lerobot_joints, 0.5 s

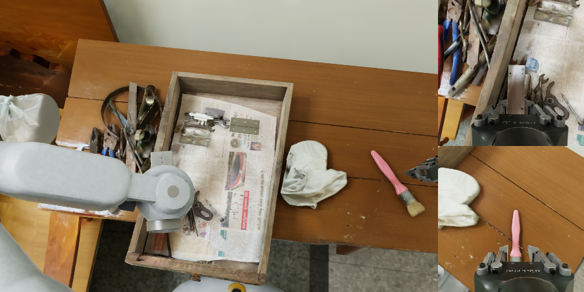R joints -104 -47 27 111 104 -22 -11, 411 -343 111, 20 15 -97, 58 -81 -1, 36. L joints 153 36 -79 -133 -152 -12 -68, 278 203 34, 15 11 -98, 22 -97 -8, 32. Camera 89 61 951, 36 4 -93, 12 -99 0
{"right_j1.pos": -103.6, "right_j2.pos": -47.1, "right_j3.pos": 27.1, "right_j4.pos": 110.9, "right_j5.pos": 103.9, "right_j6.pos": -21.5, "right_j7.pos": -11.0, "right_grip.pos": 35, "left_j1.pos": 152.9, "left_j2.pos": 36.0, "left_j3.pos": -79.5, "left_j4.pos": -132.7, "left_j5.pos": -151.5, "left_j6.pos": -11.8, "left_j7.pos": -67.6, "left_grip.pos": 31}

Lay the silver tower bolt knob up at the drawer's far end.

{"right_j1.pos": -103.6, "right_j2.pos": -47.1, "right_j3.pos": 27.1, "right_j4.pos": 110.9, "right_j5.pos": 103.9, "right_j6.pos": -21.5, "right_j7.pos": -11.0, "right_grip.pos": 36, "left_j1.pos": 148.5, "left_j2.pos": 35.6, "left_j3.pos": -82.5, "left_j4.pos": -135.1, "left_j5.pos": -156.8, "left_j6.pos": -10.6, "left_j7.pos": -71.1, "left_grip.pos": 0}
